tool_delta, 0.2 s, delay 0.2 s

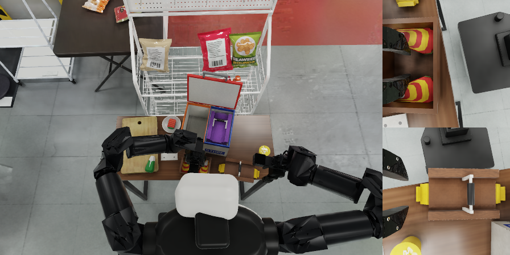R 335 1282 282, -17 99 3, 16 0 99, 47. L 8 1301 332, -1 100 -1, -98 0 18, 37. Camera 1347, -1 93 38, 100 1 0

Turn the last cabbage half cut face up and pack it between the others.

R500500500500500500501 L497507447501498499491
